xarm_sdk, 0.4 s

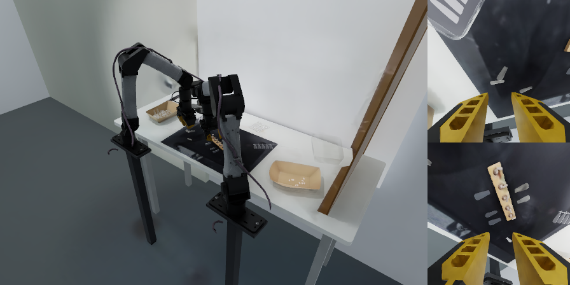R 234 -14 72, 16 -8 -98, 79 -59 18, 34. L 254 189 43, -5 -5 -100, -24 -97 6, 35. Camera -539 -682 777, 61 54 -58, 66 -75 -1
right.set_servo_cartesian([233.9, -14.0, 71.6, 169.9, -1.9, 53.8])
right.set_gripper_position(308)
left.set_servo_cartesian([254.2, 188.8, 42.6, 176.7, 2.4, -14.0])
left.set_gripper_position(317)

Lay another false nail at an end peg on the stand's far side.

right.set_servo_cartesian([220.9, -59.3, 71.8, 175.5, -2.0, 33.7])
right.set_gripper_position(305)
left.set_servo_cartesian([258.7, 192.0, 24.4, 180.4, 0.7, -14.3])
left.set_gripper_position(315)
